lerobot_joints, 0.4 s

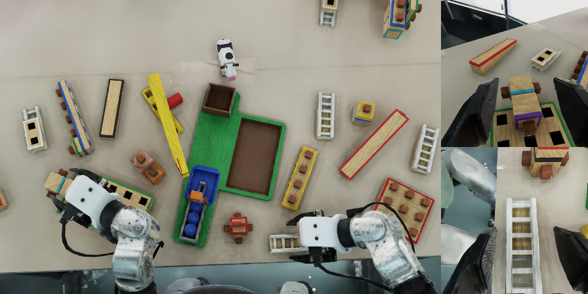R joints -4 -62 13 -18 18 8 69, 181 -132 27, -1 72 -69, 100 1 0, 56. L joints -14 -1 4 -34 -12 46 68, 280 273 101, 52 82 -24, 84 -54 -1, 53. Camera 78 5 928, 31 -1 -95, -2 -100 0
{"right_j1.pos": -3.8, "right_j2.pos": -62.2, "right_j3.pos": 13.1, "right_j4.pos": -17.5, "right_j5.pos": 17.5, "right_j6.pos": 8.1, "right_j7.pos": 69.1, "right_grip.pos": 68, "left_j1.pos": -13.8, "left_j2.pos": -1.3, "left_j3.pos": 3.5, "left_j4.pos": -33.9, "left_j5.pos": -11.5, "left_j6.pos": 46.4, "left_j7.pos": 67.9, "left_grip.pos": 64}

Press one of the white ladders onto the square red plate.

{"right_j1.pos": -4.1, "right_j2.pos": -60.5, "right_j3.pos": 15.2, "right_j4.pos": -16.6, "right_j5.pos": 15.4, "right_j6.pos": 7.3, "right_j7.pos": 68.0, "right_grip.pos": 68, "left_j1.pos": -13.8, "left_j2.pos": -1.3, "left_j3.pos": 3.5, "left_j4.pos": -33.9, "left_j5.pos": -11.5, "left_j6.pos": 46.4, "left_j7.pos": 67.9, "left_grip.pos": 65}
